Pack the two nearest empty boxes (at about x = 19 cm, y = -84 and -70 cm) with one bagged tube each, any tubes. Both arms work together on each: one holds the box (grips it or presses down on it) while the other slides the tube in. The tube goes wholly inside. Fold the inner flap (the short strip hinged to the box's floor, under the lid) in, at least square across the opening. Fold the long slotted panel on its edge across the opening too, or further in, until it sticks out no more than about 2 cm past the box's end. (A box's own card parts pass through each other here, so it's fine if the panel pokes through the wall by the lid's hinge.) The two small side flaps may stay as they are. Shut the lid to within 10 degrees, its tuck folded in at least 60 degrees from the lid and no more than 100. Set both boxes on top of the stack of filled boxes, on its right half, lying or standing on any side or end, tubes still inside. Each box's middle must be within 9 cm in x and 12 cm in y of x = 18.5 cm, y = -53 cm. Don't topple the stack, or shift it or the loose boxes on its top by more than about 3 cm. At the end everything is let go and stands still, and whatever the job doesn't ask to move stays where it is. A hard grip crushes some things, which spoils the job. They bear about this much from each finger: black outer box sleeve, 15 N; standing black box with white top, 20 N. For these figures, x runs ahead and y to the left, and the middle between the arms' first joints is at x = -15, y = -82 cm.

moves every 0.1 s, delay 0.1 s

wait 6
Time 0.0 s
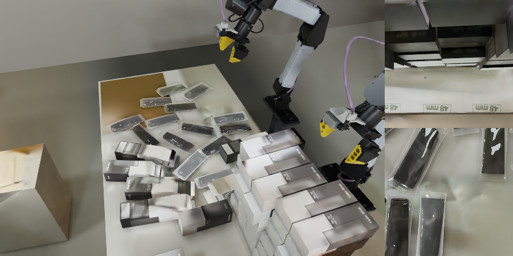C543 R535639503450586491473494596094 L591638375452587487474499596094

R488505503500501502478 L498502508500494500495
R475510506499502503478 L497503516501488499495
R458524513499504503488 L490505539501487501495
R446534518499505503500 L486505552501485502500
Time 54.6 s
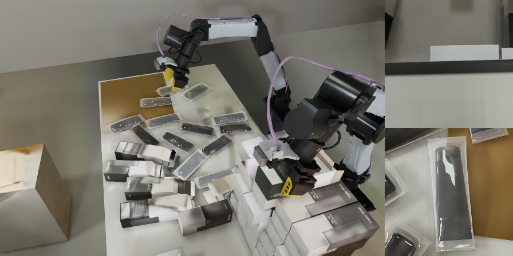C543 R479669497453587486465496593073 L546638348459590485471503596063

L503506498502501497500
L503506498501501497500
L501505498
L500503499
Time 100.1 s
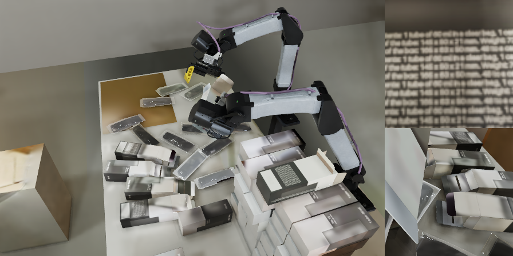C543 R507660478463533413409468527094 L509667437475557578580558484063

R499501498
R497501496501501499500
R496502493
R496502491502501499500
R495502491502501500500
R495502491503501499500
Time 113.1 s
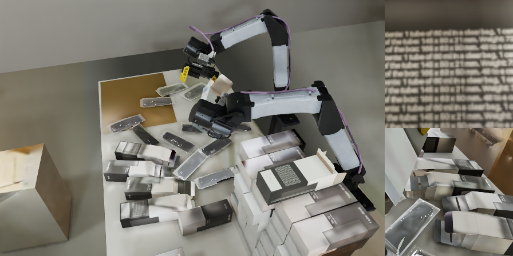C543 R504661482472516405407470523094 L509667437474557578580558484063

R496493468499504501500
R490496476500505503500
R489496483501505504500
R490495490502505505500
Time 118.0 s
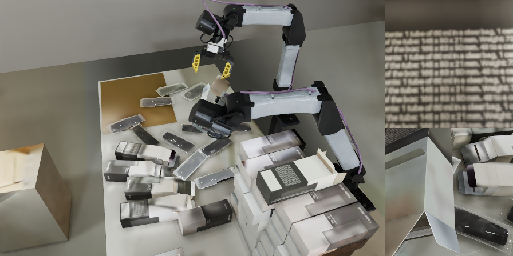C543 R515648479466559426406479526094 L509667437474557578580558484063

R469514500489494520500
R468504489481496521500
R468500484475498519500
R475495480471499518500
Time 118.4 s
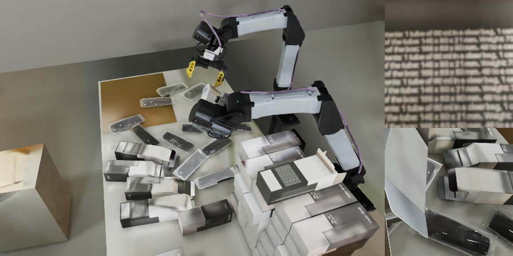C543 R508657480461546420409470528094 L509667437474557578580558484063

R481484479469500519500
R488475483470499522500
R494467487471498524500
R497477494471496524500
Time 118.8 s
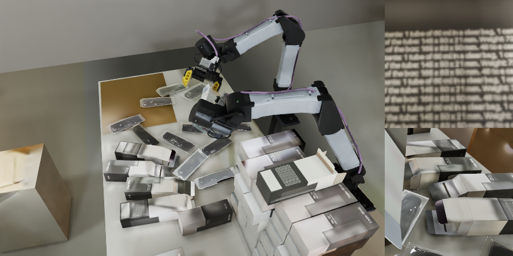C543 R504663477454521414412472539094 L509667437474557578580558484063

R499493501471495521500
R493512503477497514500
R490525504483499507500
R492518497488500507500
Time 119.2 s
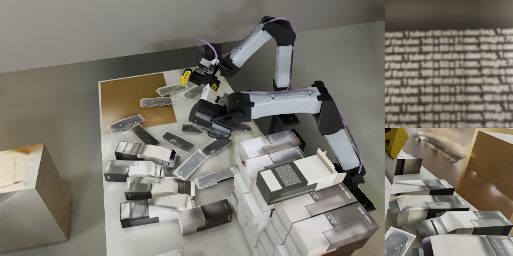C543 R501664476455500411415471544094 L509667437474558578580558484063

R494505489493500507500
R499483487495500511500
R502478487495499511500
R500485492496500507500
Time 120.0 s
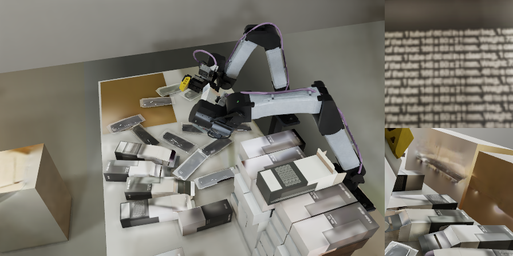C543 R501667473457490410415472544094 L509666437474557578580558484063

R497528526507497491500
R517515535516495486500
R537497537523493484500
R534464528528493493500
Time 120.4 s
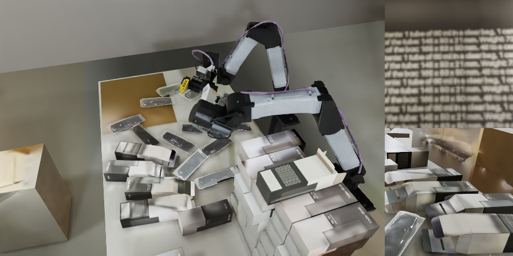C543 R501673482457501410412478542094 L509666437474557578580558484063

R528446525533494499500
R528457522529495497500
R530463519525496497500
R532469514521496497500
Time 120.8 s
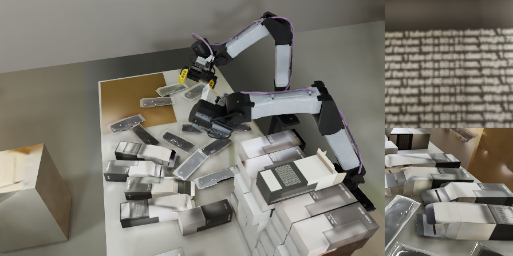C543 R500666487458514410411472537094 L509667437474557578580558484063

R532478508516495497500
R528490503511496496500
R521503499507497494500
R512509499504498495500
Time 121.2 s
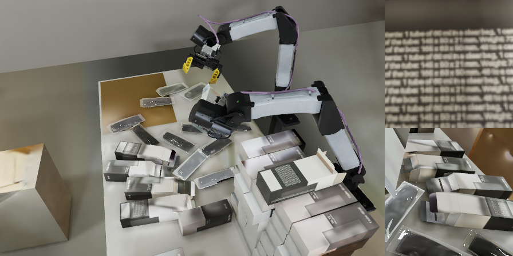C543 R506657490460526412411466531094 L509667437474557578580558484063

R506505499503499498500
R502501500
hold
hold
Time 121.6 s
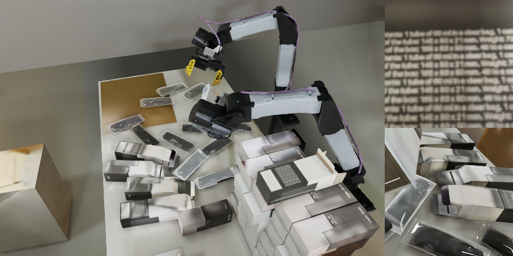C543 R508659489462529412409469529094 L509667437474557578580558484063

R498497500
R498497500
R498499500
hold
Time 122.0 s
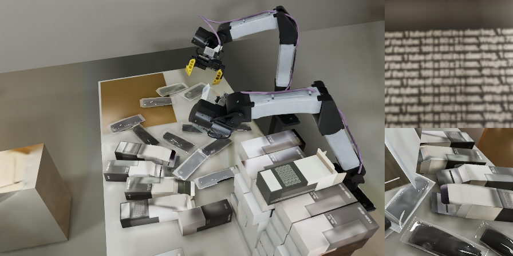C543 R508658490462530412410468529094 L509667437474557578580558484063

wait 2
R501500504502506494500 L499495499502495497500
R503500508504512489500 L498491498504490494500
R510496513506521482500 L499481497505484487500
R517493517508527478500 L499469496506479483500
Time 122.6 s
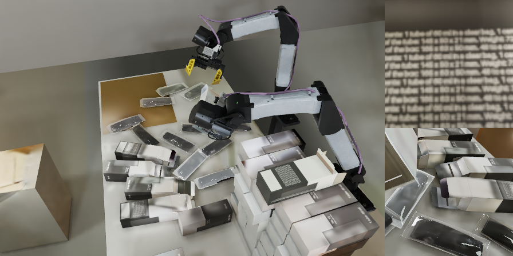C543 R509658491459534415410473533094 L509668437474558577584553489063

R521493520509531476500 L499457495506476482500
R521496522510533474500 L499451495507475482500
R523502523509534472500 L501451496507476481500
R523503523509534471500 L503454495508476479500
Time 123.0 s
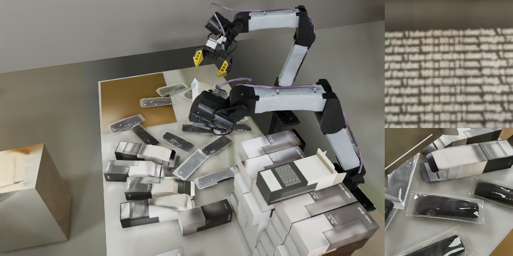C543 R516652496445550433418483555094 L508660436469559574593536510063

R523499523510534473500 L502458495509476478500
R524493521511533475500 L501466495509476476500
R525491521511532477500 L499476493510474476500
R525491521510532477500 L498486490510473475500
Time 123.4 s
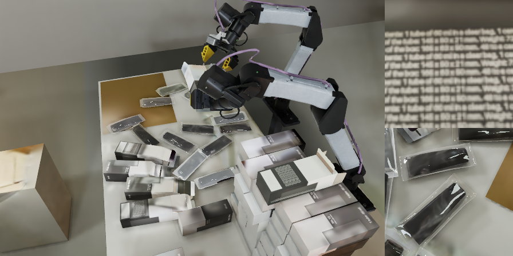C543 R523649501442569456436494576094 L508641435461558572592521533063

R520493518508527482500 L504491483508468475500
R515494514507521486500 L506485477505465478500
R508500509504513490500 L514484470502461483500
R503502504502507494500 L523476465499459489500
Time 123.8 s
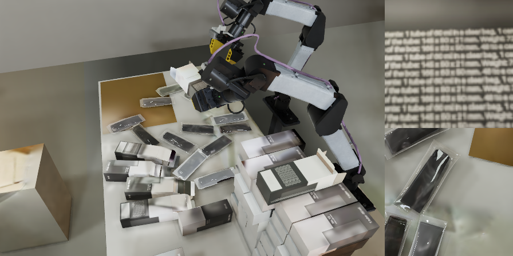C543 R528643505445580475454496589094 L510639431457564564581496559063

R500505502501504497500 L532471462497458494500
R498504500 L531466461495458499500
R497503499 L527472461493458499500
R497503499 L526481460492458497500
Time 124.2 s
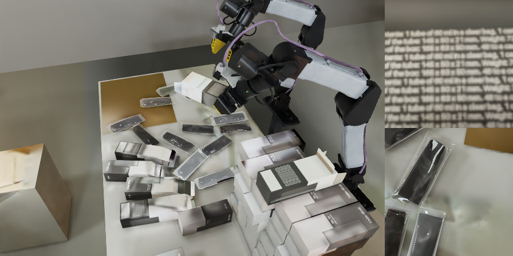C543 R529643506447582478458496590094 L523633422446573542552489585063

R497503499 L529489457492459495500
R497502499 L538492454491459492500
R497502499 L545492450492464491500
R497502500 L549490449493469491500
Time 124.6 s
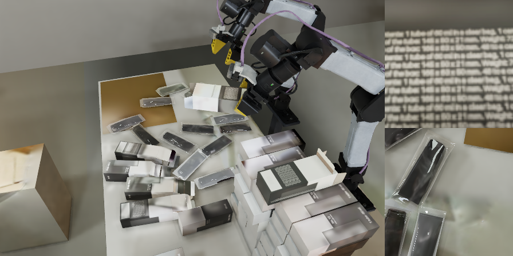C543 R529643505447582479458496591094 L534630412442580516518493598063

R497502500 L551490447495474494500
R498502500 L551490445496476497500
R499502500 L552492444497478499500
L551495447497479498500
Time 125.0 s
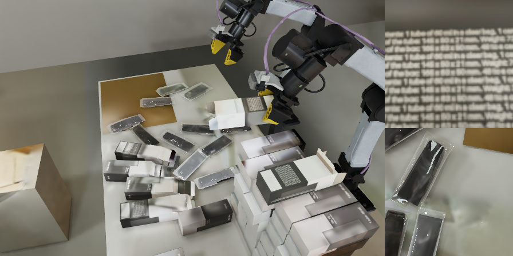C543 R529644505446582479458496591094 L550628399447585501494495600063

L540502453497482499500
L530509459496485499500
L515518471496490500500
L501520481496494502500
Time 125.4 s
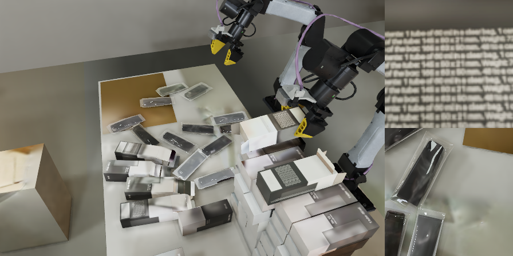C543 R529644506446582479458496591094 L564630386451587492476495597063

L490515487496497504500
L486510487495498504500
L487507487496498503500
L490508488496498501500
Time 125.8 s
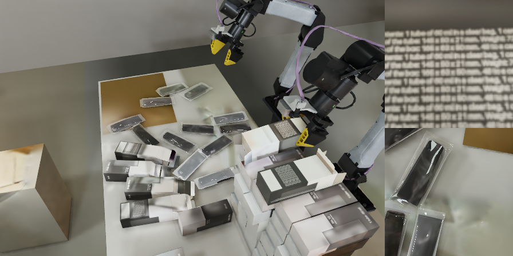C543 R529644506446582479458496591094 L564636385451586491474495596063

L494507489496498500500
L497505490497498499500
L498504490497498499500
L499504491497498499500
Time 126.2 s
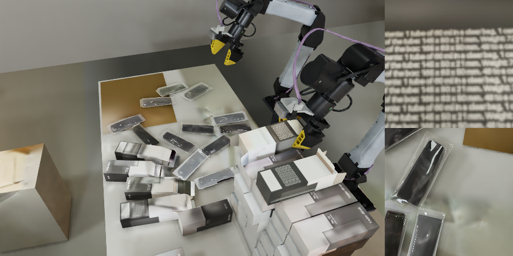C543 R529644506446582479458496591094 L563637384449586491474495596063

L499504490497498499500
L499504490497498499500
L499503492497498499500
L500503494498498498500
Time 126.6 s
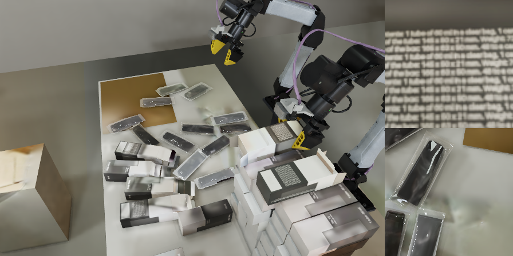C543 R529644506446582479458496591094 L562637383449585490474496596063

L501503495498498498500
L501502496
L501502497
L500502498
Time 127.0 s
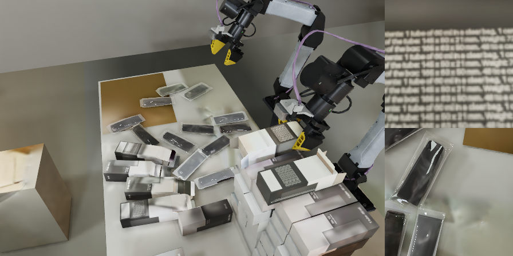C543 R529644506446582479458496591094 L562637382449585488473497596063

L500502499
hold
hold
hold
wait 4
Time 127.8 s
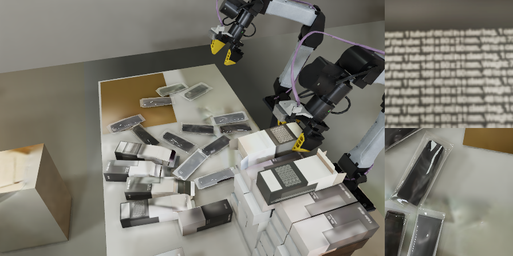C543 R529644506446582479458496591094 L562637382450586487473498596063

hold
L502500501500500500521
L502499501500500500521
L499497501500501502513
L497496502501501503500
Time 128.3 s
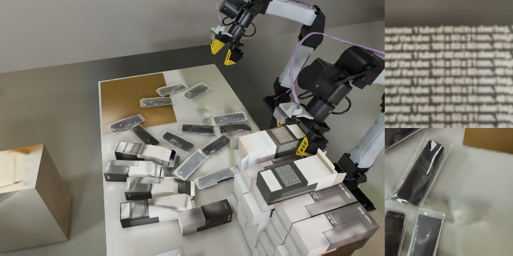C543 R529644506446582479458496591094 L563639381453587486471500596083

L496495502501502504500
L496495502501502504500
L497496502500502503500
L498497502
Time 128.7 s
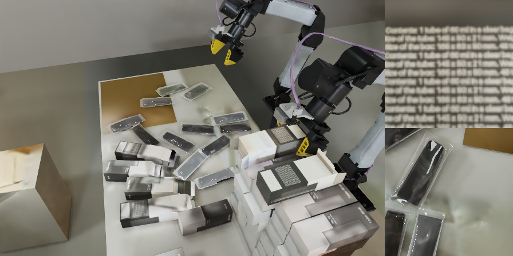C543 R529644506446582479458496591094 L563638381453587486471499596083

L502494503500501501500
L505490504501501499500
L508481504
L509475505
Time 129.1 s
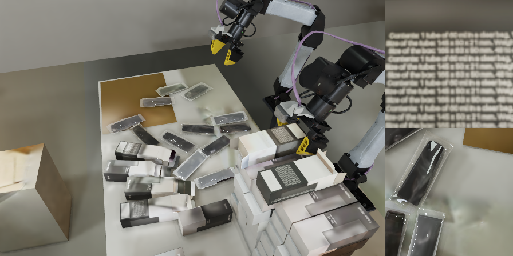C543 R529644506446582479458496591094 L563636381451586486471499596083

L510469504499501503500
L511464504498500506500
L525465513498499510500
L536467520498499512500
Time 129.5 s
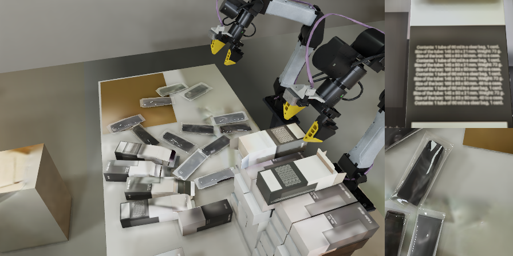C543 R529644506446582479458496591094 L565624382444582485471498596083

L541479525499500510500
L539485523499501508500
L523496512
L508504503
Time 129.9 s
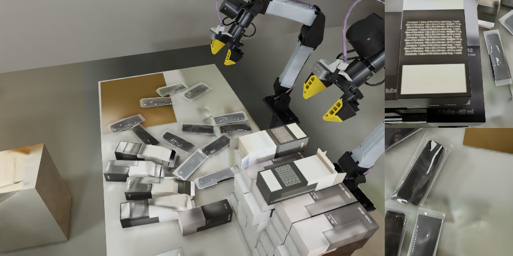C543 R529644506447582479458496591094 L577614390432572486475495597083

L500508498500497496500
L498508498499498496500
L498507499499499497500
L499506499
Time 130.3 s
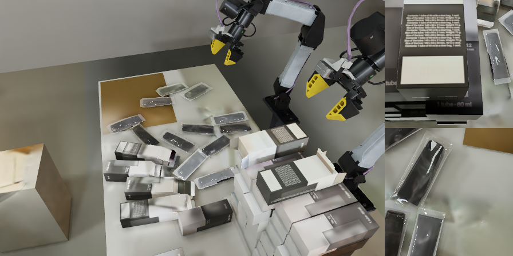C543 R529644506447582479458496591094 L578615390432572486474495596083

L500503499
hold
hold
hold
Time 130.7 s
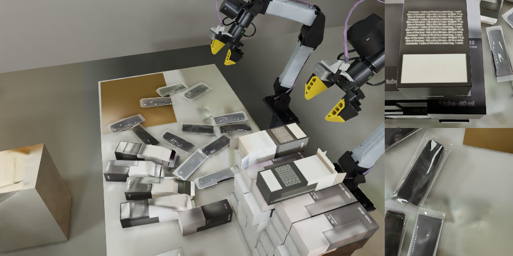C543 R529644506447582479458496591094 L578616390434573485473496596083

hold
hold
hold
hold
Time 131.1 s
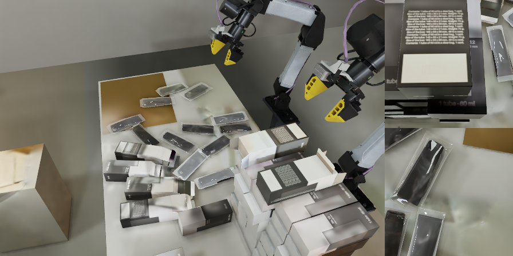C543 R529644506447582479458496591094 L578616390434573484473496596083

hold
hold
hold
hold
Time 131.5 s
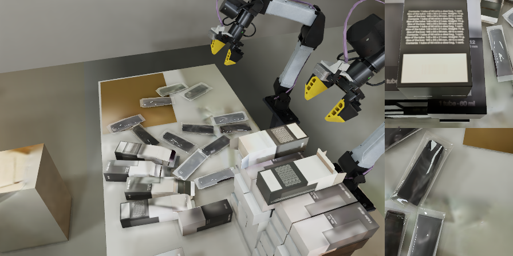C543 R529644506447582479458496591094 L578616390434573484473496596083

hold
hold
hold
hold
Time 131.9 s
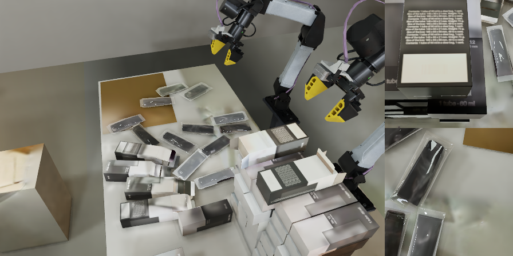C543 R529644506447582479458496591094 L578616390434573484473496596083

done
